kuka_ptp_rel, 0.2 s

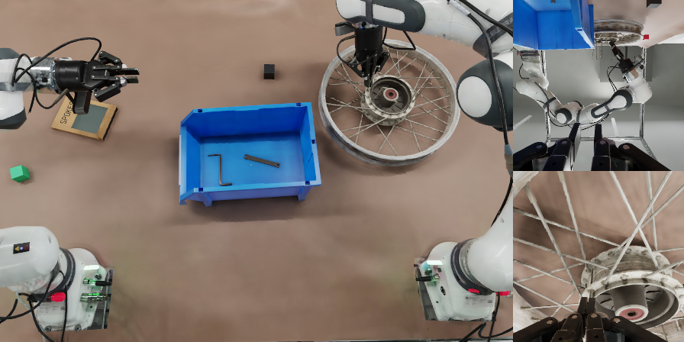R joints 14 41 7 -80 -3 89 3, 534 -334 111, -51 -18 -84, 34 -94 -1, 2. L joints 9 6 -2 -139 -80 88 -33, 446 308 298, 1 -100 -1, 100 1 0, 16. Camera -81 4 1065, 33 1 -94, -1 -100 -1

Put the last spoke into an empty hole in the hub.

R: GRIP(0.0)
L: GRIP(15.5)
